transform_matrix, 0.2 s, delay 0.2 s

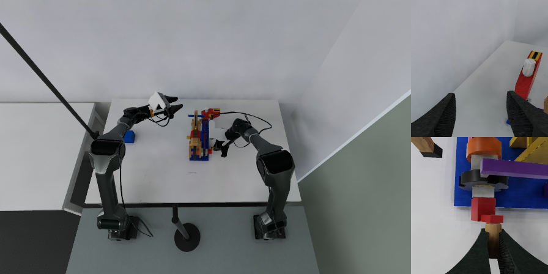R 346 -101 61, 0 43 -90, 100 0 0, 12. L 525 88 182, 51 -83 -23, -85 -53 -1, 50. Camera -120 -36 980, 50 -1 -87, 0 -100 1
right matrix: 0.000 1.000 0.003 0.346 0.902 -0.002 0.432 -0.101 0.432 0.003 -0.902 0.061; gripper: 0.012
left matrix: 0.118 -0.849 0.514 0.525 -0.201 -0.528 -0.825 0.088 0.972 -0.006 -0.233 0.182; gripper: 0.050

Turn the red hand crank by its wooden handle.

right matrix: -0.004 1.000 0.003 0.361 0.905 0.002 0.425 -0.103 0.425 0.004 -0.905 0.037; gripper: 0.000
left matrix: 0.117 -0.850 0.514 0.525 -0.202 -0.527 -0.825 0.088 0.972 -0.007 -0.233 0.182
